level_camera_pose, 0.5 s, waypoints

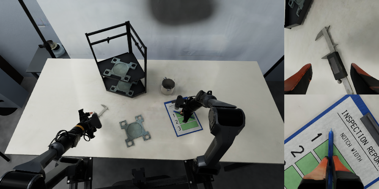R 225 903 412, -26 96 8, 37 2 93, 8. L -294 854 358, 12 73 67, 34 60 -72, 64. Camera 920, -2 86 52, 100 2 0
R556726353474596508537502593008 L426714339512573567534560428064

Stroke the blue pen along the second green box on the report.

R556718352487599508526496596000 L446716338554564555539539416065
